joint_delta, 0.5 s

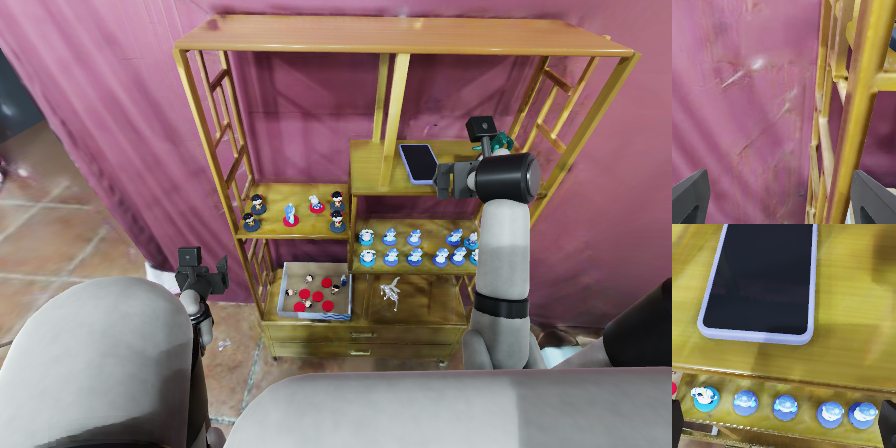R joints 4 -4 -4 -141 -54 82 -53, 572 -205 665, 80 8 -60, 10 -99 0, 89. L joints 14 10 21 -81 7 -13 -25, 561 365 425, 98 -1 -17, -1 -100 0, 63. Torso joints 675. Base. Camera 60 63 1036, 72 -2 -70, -2 -100 1

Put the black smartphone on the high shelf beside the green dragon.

R529498494466467492465501 L500500500500500500500502 B500500500
